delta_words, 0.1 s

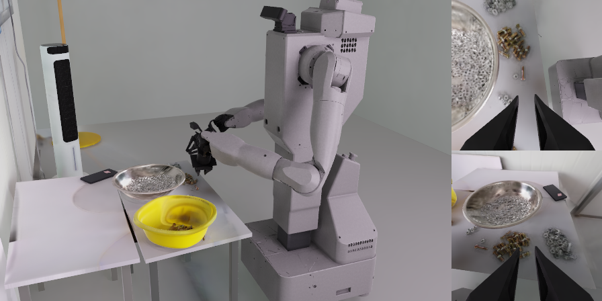R -172 754 2057, -75 54 -40, -47 0 88, 27. L -105 776 1843, -13 86 49, 97 0 26, 28. Camera 876, 0 34 94, 100 0 0

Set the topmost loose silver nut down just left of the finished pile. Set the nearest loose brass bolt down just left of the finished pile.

done
